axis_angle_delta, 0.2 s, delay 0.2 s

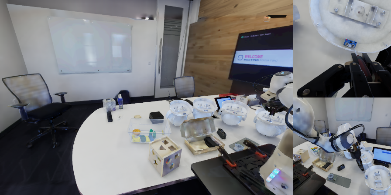R 338 -542 251, 8 -40 -91, -88 -46 13, 14. Camera -150 634 655, 89 -29 -35, -29 -96 3

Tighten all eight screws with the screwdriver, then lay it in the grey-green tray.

position: -0.2 0.0 -0.1; rotation: 0.08 -0.40 -0.91 56.1; gripper: 0.0
